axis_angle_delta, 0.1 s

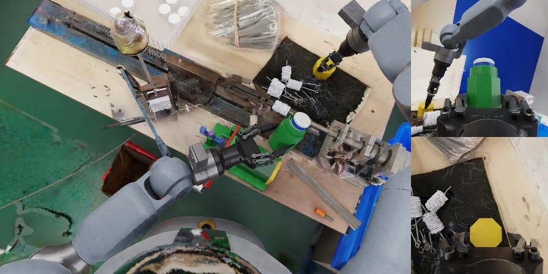R 651 -354 59, 13 12 -98, 68 -74 0, 75. L 354 -185 239, 43 -90 -6, -88 -43 19, 58. Camera 116 -6 1044, 27 2 -96, 7 -100 0

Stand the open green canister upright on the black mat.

right position: -1.3 0.3 1.8; rotation: 0.78 0.27 0.56 1.8; gripper: 7.6
left position: 0.0 -0.5 -0.1; rotation: -0.52 0.85 0.01 4.1; gripper: 4.7
